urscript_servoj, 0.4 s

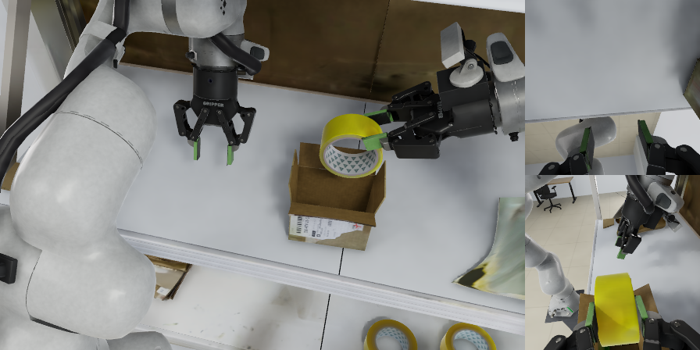R joints 49 -52 -27 -127 36 109 -65, 308 -86 667, 1 90 -44, 100 -1 0, 47. L joints 20 -14 -30 -92 -11 58 -11, 340 171 539, -38 1 -92, 0 -100 -1, 56. Camera -235 -14 1143, 67 11 -74, 16 -99 0
servoj([0.8587, -0.9155, -0.4629, -2.2154, 0.6305, 1.9077, -1.1342]) # right
rq_move(119) # right
servoj([0.3570, -0.2461, -0.5287, -1.6024, -0.1988, 1.0057, -0.1833]) # left
rq_move(91) # left

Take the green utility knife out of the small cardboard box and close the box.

servoj([0.8369, -0.9794, -0.5391, -2.2022, 0.5933, 1.8113, -1.1514]) # right
rq_move(236) # right
servoj([0.2974, 0.0079, -0.6374, -1.3276, -0.1937, 0.8736, -0.4061]) # left
rq_move(92) # left
